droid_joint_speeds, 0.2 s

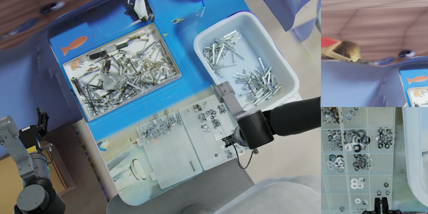R joints 16 45 -85 -85 108 8 -45, 160 -209 22, 0 0 -100, -20 -98 0, 2. L joints 9 15 9 -85 -13 17 -2, 479 230 195, 82 -12 -56, -15 -99 0, 70. Camera 164 38 1228, 15 -10 -98, -54 -84 0

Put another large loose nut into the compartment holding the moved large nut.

[0.01, -0.03, 0.00, 0.06, 0.02, 0.02, 0.01, 0.84, 0.00, 0.00, 0.00, 0.00, 0.00, 0.00, 0.00, 0.00]
